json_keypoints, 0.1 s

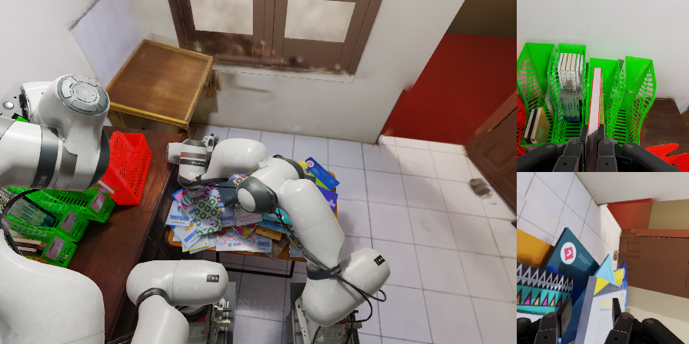R 582 76 119, 26 -83 -49, 18 -45 87, 48. L 242 534 613, 20 72 -67, 98 -18 10, 13. Camera -151 20 1129, 56 0 -83, 1 -100 1
{"right": {"points": [551.1, 176.5, 177.7, 575.9, 91.7, 89.6, 588.3, 60.8, 149.2]}, "left": {"points": [217.8, 448.0, 692.9, 258.2, 531.1, 614.5, 225.6, 537.0, 611.1]}}

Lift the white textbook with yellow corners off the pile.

{"right": {"points": [548.7, 163.1, 164.3, 577.3, 80.5, 75.1, 590.8, 49.2, 135.2]}, "left": {"points": [222.0, 481.3, 695.9, 250.8, 565.0, 614.2, 230.8, 568.4, 613.2]}}
